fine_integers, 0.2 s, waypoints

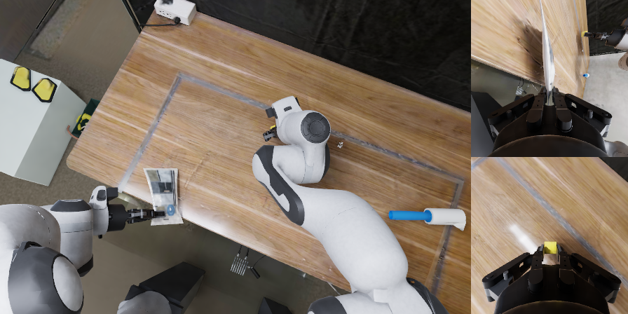R 676 99 68, 24 23 -94, 71 -70 1, 26. L 284 342 66, 40 -70 -59, 27 -52 81, 11. Camera 311 103 1036, 23 9 -97, 38 -93 0
67583,9892,6831,-27491,-11482,-4793,2565,28393,34152,6576,21445,5459,2983,1058

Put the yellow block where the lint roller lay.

68572,10272,7618,-27469,-11403,-4783,5,28388,34237,6274,21448,5445,2923,5
